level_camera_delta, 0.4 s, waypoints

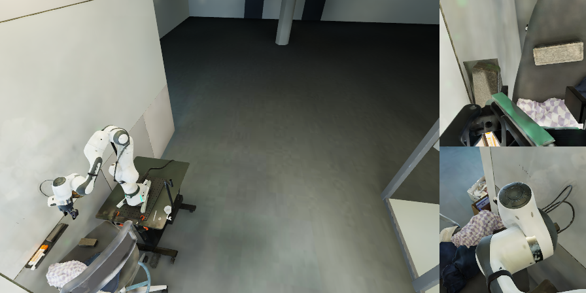R -1033 1359 850, -20 98 -9, 94 16 -31, 66. Camera 1608, 0 65 76, 100 0 0

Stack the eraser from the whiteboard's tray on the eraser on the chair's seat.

R417553502496499509501
